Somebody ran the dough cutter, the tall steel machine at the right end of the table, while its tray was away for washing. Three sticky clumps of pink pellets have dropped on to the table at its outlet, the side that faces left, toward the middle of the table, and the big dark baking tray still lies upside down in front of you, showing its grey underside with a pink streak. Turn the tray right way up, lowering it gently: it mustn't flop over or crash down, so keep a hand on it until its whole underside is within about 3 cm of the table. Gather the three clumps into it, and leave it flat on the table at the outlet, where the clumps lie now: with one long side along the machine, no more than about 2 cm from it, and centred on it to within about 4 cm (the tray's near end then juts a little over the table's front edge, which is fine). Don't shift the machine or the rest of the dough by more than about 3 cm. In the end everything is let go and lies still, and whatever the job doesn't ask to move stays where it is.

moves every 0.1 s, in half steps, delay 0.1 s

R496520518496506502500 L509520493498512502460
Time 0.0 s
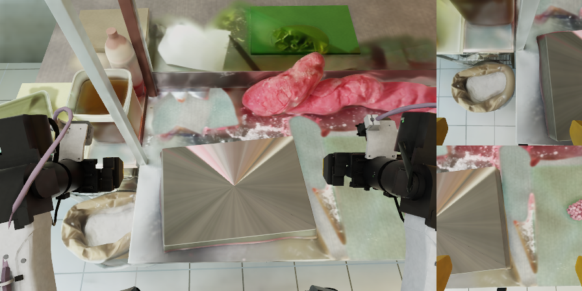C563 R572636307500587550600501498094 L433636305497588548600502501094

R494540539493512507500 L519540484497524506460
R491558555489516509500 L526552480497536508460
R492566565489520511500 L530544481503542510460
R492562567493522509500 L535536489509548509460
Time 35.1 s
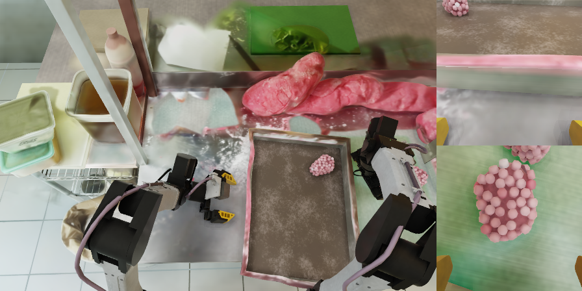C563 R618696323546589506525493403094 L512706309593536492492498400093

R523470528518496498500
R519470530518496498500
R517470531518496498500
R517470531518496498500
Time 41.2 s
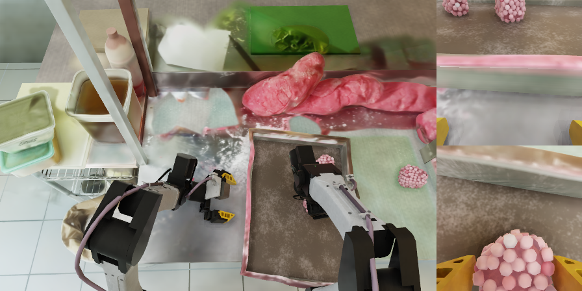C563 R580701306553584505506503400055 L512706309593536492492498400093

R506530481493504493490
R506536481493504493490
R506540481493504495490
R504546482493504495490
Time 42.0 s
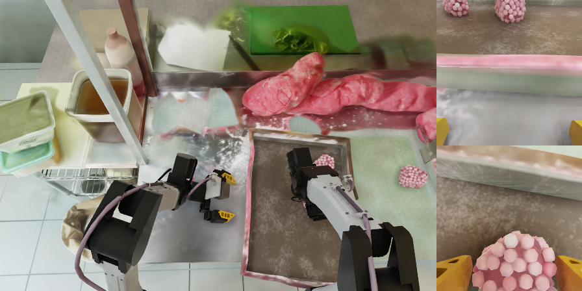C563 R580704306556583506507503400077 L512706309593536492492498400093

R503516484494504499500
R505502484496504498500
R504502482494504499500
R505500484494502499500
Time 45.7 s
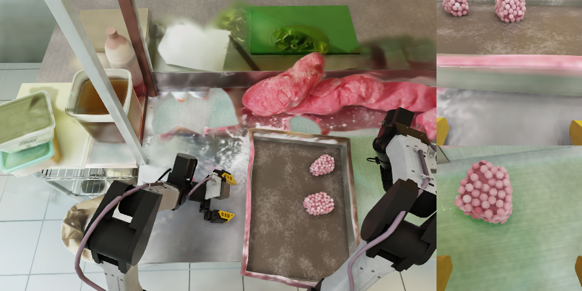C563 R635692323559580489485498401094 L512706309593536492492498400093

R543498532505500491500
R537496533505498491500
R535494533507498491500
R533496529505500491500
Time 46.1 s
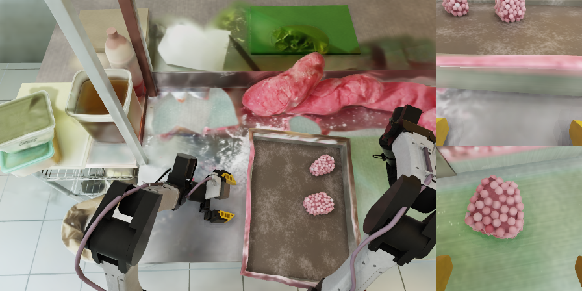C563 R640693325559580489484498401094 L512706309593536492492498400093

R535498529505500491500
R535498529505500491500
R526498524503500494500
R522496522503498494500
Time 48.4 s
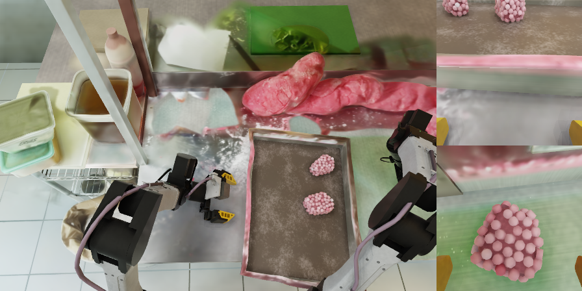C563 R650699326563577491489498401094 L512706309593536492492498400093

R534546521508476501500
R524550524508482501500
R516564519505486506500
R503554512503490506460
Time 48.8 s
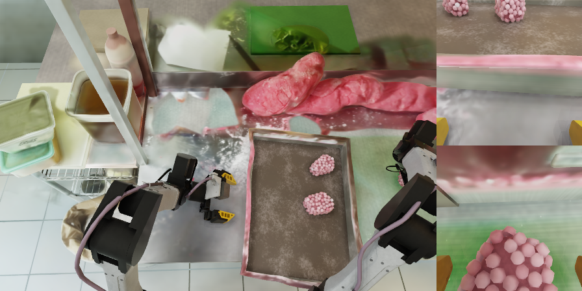C563 R658706326564577498497499400094 L512706309593536492492498400093

R495536511505492506460
R491518509505494506460
R489514507505494506460
R489514507505496506460
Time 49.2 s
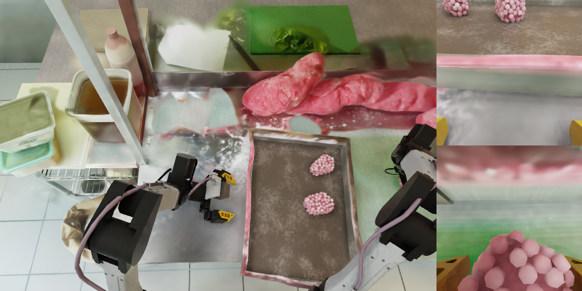C563 R658708327564577498499499400065 L512706309593536492492498400093

R489514507505496506460
R486470505505496506490
R484426503505496506490
R467388493505496506490
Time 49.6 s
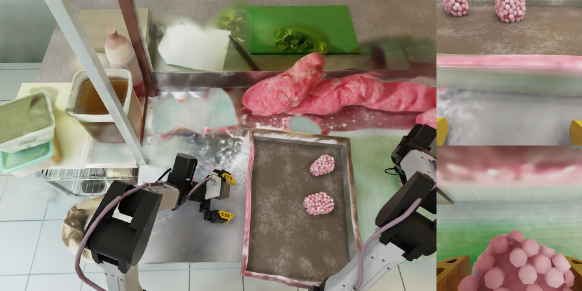C563 R658708327564577498499498400065 L512706309593536492492498400093

R452350484507496505490
R463354487508498499490
R454368482511500493490
R437400474510502495490
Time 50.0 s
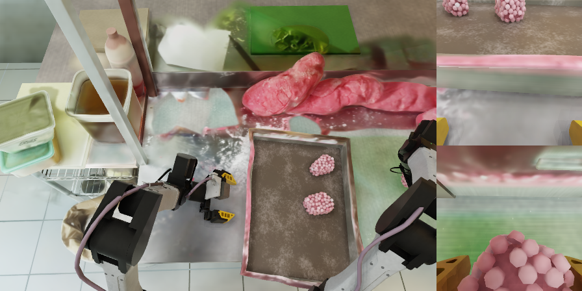C563 R654696323561579499501498400065 L512706309593536492492498400093

R416424462506500497490
R431436466
R432440464506502495490
R432446462507504493490
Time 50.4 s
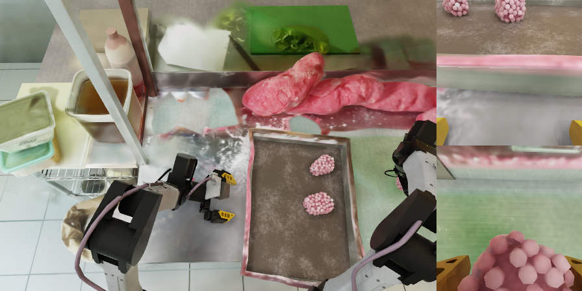C563 R645693319560580500502498400065 L512706309593536492492498400093

R419452451507504493490
R437448466507504491490
R443446467509506489490
R440448461509508487490
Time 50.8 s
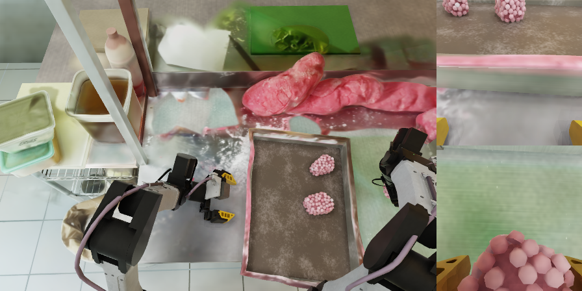C563 R633692313558581500503498400065 L512706309593536492492498400093

R425456447507506489490
R442454459507506489490
R444454457507506489490
R441458453505508488490
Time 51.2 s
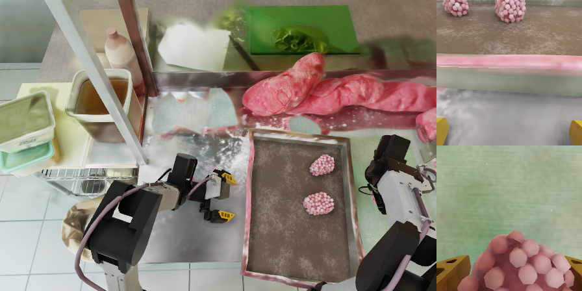C563 R623691308559581501504499400065 L512706309593536492492498400093

R424464441503508490490
R441462451503506490490
R443464449503508492490
R440468441501508490490
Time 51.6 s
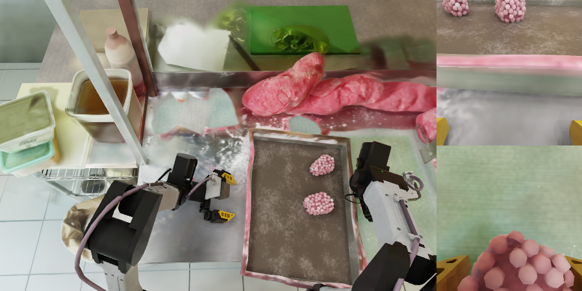C563 R612690302560580503503501400065 L512706309593536492492498400093

R428472434501508492490
R442470441499508492490
R446470439501510492490
R444472435499510490490
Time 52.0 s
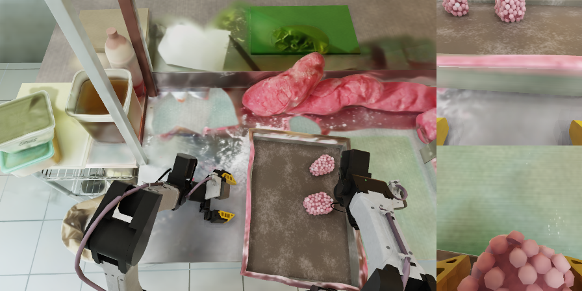C563 R602690297560580504503502400065 L512706309593536492492498400093

R429476426499508490490
R448476435497508490490
R452482432497510490490
R451488428497510490490
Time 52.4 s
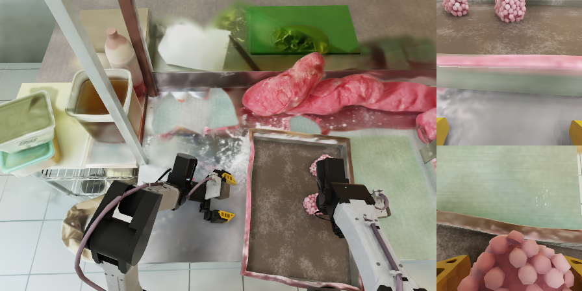C563 R591690292559580504503503400065 L512706309593536492492498400093

R439494421497508490490
R455488430497508490490
R468504435499510490490
R472522436499510490490
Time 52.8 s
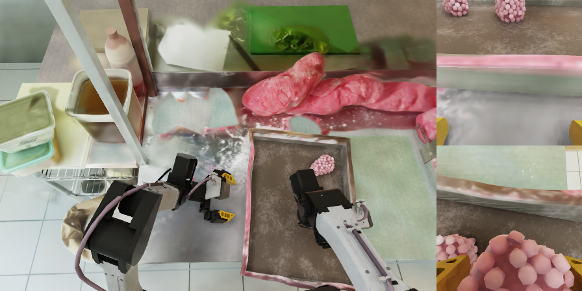C563 R581692287560580505504503400065 L512706309593536492492498400093

R481520444497508490490
R488532455497508492490
R493546465497508492490
R497558470495506492490
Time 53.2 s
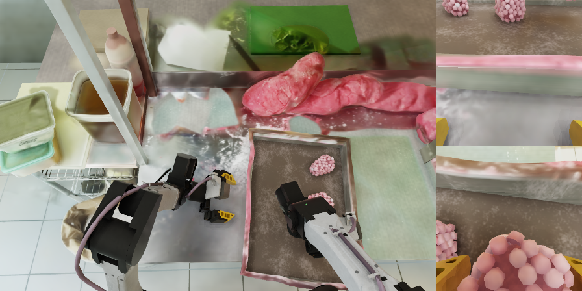C563 R577700281562579503502502400065 L512706309593536492492498400093

R498556480497504494490
R501530492504504498531
R500508496504502498531
R501494494502500496526
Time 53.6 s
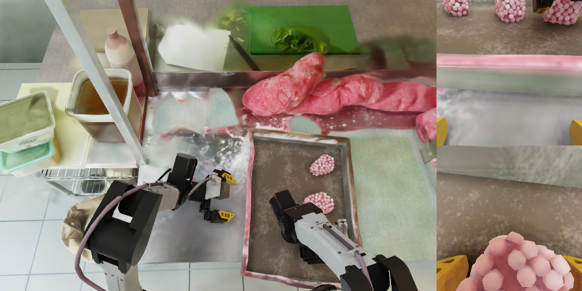C563 R576708279562578502500502400093 L512706309593536492492498400093

R503492488
R503492488
R505492486
R507456489
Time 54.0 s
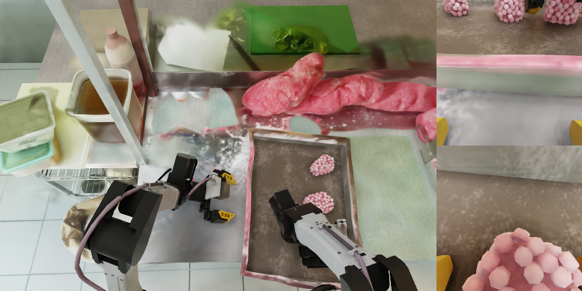C563 R576708280562578503500503400093 L512706309593536492492498400093

R509420491496498496500
R512386503
R513370513
R530372517491490495500
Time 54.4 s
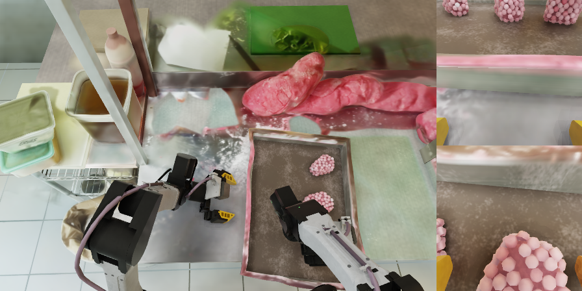C563 R575696283561579506500508400094 L512706309593536492492498400093

R546378518485486491500
R561384533485478491500
R567386548487472491500
R570390560489466493500
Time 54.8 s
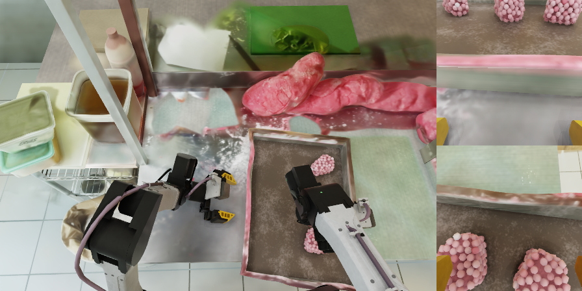C563 R582680290561579507504506400094 L512706309593536492492498400093

R571392568489464493500
R569396574491462493500
R566402582493462495500
R542436562494470497500
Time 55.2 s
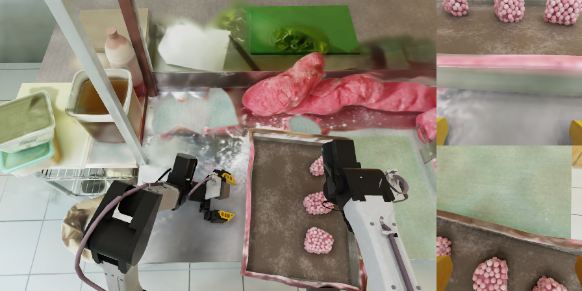C563 R592666298562578512515504401094 L512706309593536492492498400093

R520464540496476500500
R504484522498484502500
R502488518502490502500
R503486516504494502500
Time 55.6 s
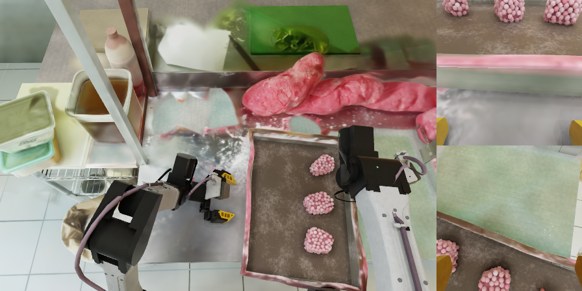C563 R595662303561578515525499403094 L512706309593536492492498400093

R503486516506496501500
R505486516506498501500
R503490514506500501500
R501494508
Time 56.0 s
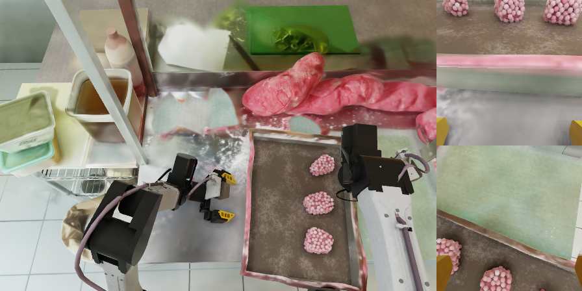C563 R595661304560578516527500404094 L512706309593536492492498400093

R500498504
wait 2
L518500502500502500500
L535500505
L549500510500502500500
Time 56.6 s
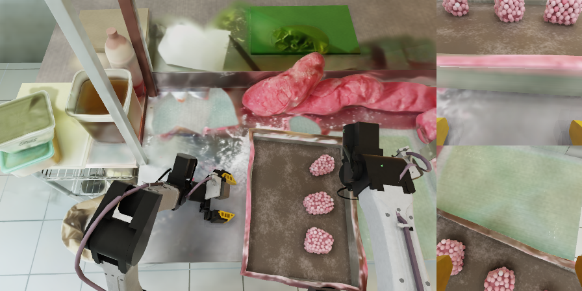C563 R595660305560578517527501404094 L513706309593536492492498400093

L559500513
L556504515
L548510516
L545516508500494502500
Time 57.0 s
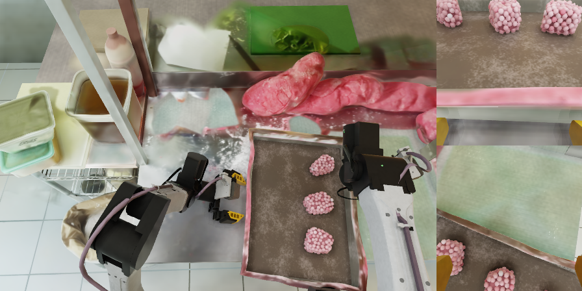C563 R595660305560578517527501404094 L520704308593535490490498401093

L550516501500492502500
L561514490502488502500
L566516480502486500500
L570516475500482500500
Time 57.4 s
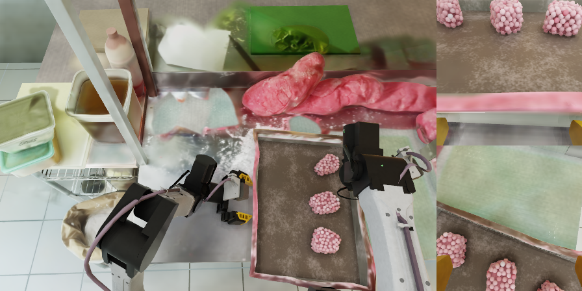C563 R595660305560578517527501404094 L526704306593536492492498400093

L574514479500478500500
L581512489502478500500
L586510496502478498500
L589508508504482498500
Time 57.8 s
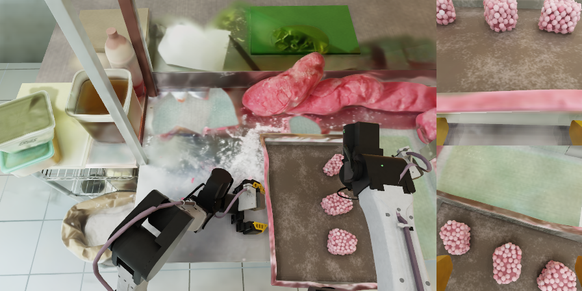C563 R595660305560578517527501404094 L538706300593538498499497400093

L594504517504484498500
L601498529506486495500
L603492533507488493500
L603492531507490493500
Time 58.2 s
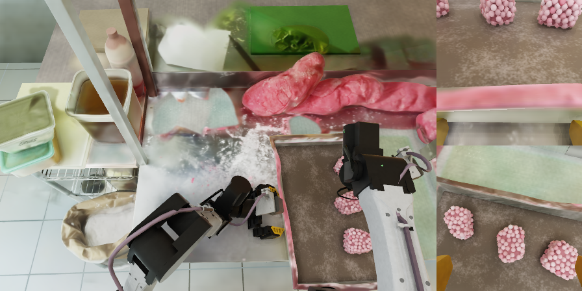C563 R595660305560578517527501404094 L549708299592539499501495400093

L601492529507490493500
L603494525508492495500
L603496523506494495500
L603498523506496495500
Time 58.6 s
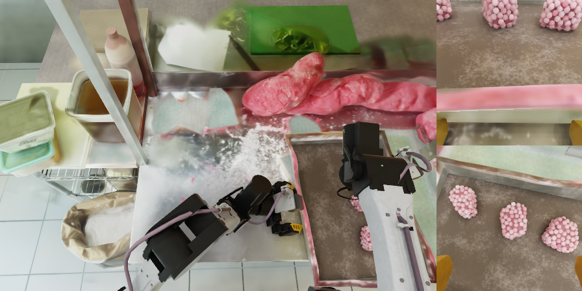C563 R595660305560578517527501404094 L564707302592539501503497400093

L602500521506498495500
L600500519504498496500
L600500515
L593502509504498496500
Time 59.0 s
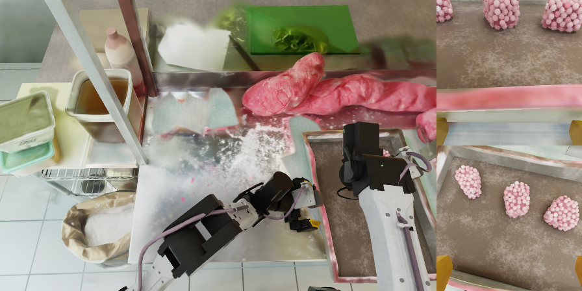C563 R595660305560578517527501404094 L577707304592538500501497400093

L589504506
L579506503
L572506501
L562506500
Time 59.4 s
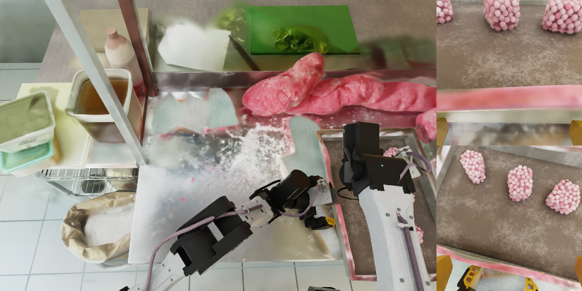C563 R595660305560578517527501404094 L586707305592538500501497400093

L558506501504496496500
L526488496505498493500
L498468496509496491500
L471434489511496491500
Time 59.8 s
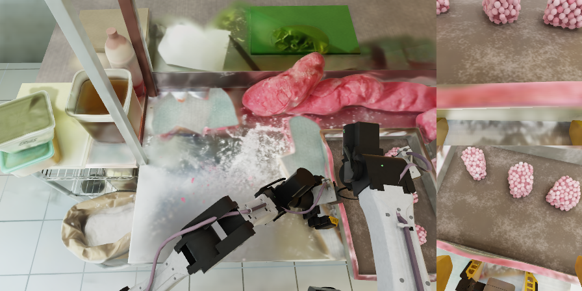C563 R595660305560578517527501404094 L588709305591541498500494400093

L446404483509496491500
L436372486509496489500
L437356490511496487500
L456396500509498489500
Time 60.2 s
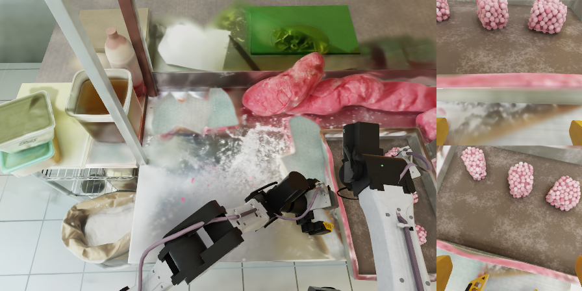C563 R595660305560578517527501404094 L579698300591541499501495400093

L476448506505498493500
L493496507
L494520503
L496516502
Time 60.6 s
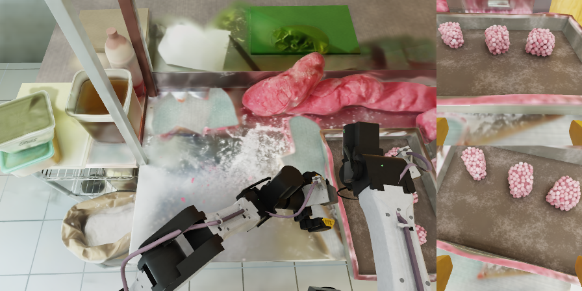C563 R595660305560578517527501404094 L575686300593536501502498400093

L496514504
L498512504
L498510504
L498510504
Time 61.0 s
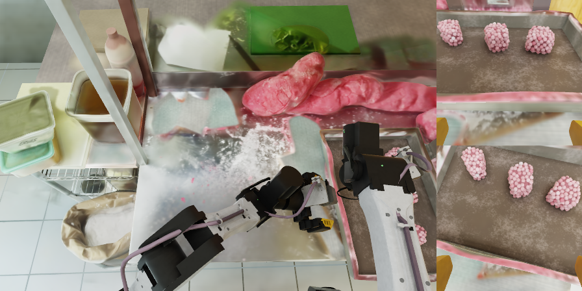C563 R595660305560578517527501404094 L575687300593537501502498400093

L500508504
L500508502
L502506502
L502506502
L502506502
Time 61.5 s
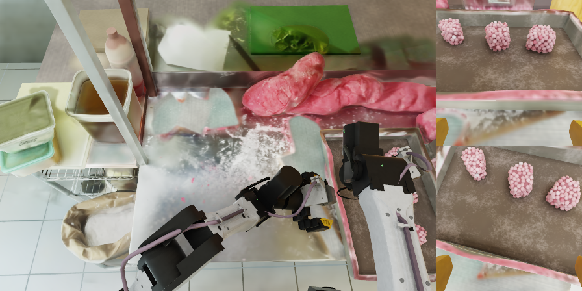C563 R595660305560578517527501404094 L575687300593537501502498400094

hold
hold
L502494502
L502494500
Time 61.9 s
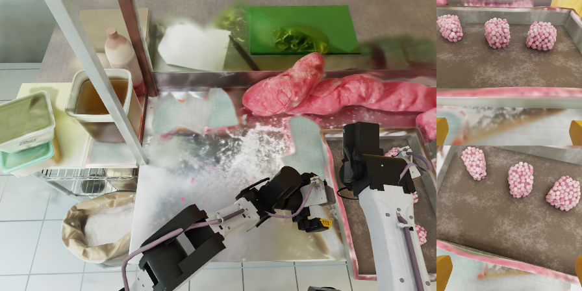C563 R595660305560578517527501404094 L575688301593538501502498400094

L502494500
L502496500
hold
hold
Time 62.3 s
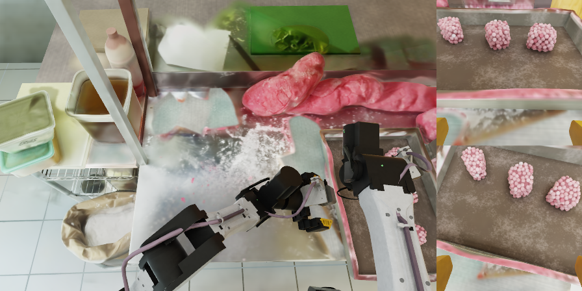C563 R595660305560578517527501404094 L575688301593537501502498400094

hold
hold
hold
hold
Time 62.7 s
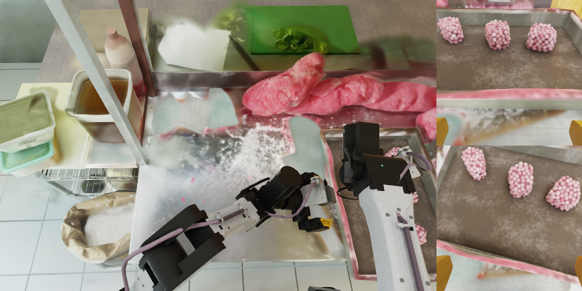C563 R595660305560578517527501404094 L575688301593537501502498400094

hold
hold
hold
hold
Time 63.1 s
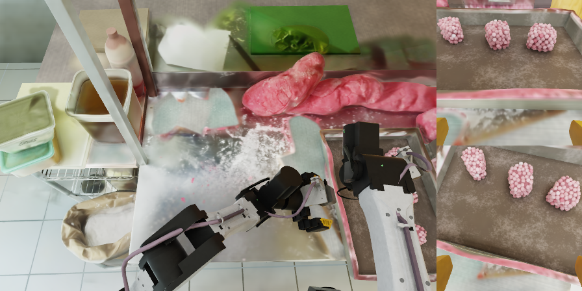C563 R595660305560578517527501404094 L575688301593537501502498400094

hold
hold
hold
hold
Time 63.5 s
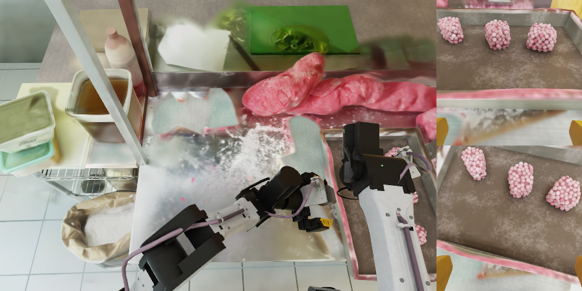C563 R595660305560578517527501404094 L575688301593537501502498400094

done
